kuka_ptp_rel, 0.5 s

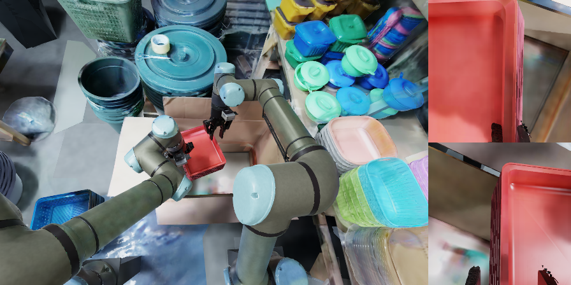R joints 95 -57 76 -82 -87 -18, 554 -136 742, -46 2 -89, -34 92 19, 48. L joints 45 -74 115 -140 -94 -65, 474 19 701, 6 -16 -99, -34 92 -17, 13. Camera 139 5 1574, 41 -14 -90, -5 -99 13

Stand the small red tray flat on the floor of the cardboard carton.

R: PTP_REL {A1 0.10, A2 -0.20, A3 6.55, A4 -6.36, A5 0.04, A6 0.09}
R: GRIP(44.0)
L: PTP_REL {A1 -0.01, A2 -0.06, A3 -0.03, A4 0.02, A5 0.00, A6 0.00}
L: GRIP(0.0)
